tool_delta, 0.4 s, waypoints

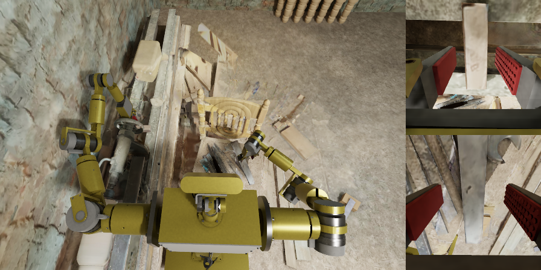R 274 1345 631, -2 100 8, 96 0 27, 68. L -403 1111 748, 11 99 -4, 1 4 100, 46. Camera 1445, 0 86 52, 100 1 0

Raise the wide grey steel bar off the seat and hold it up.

R500500500500500500502 L397496471499497512502
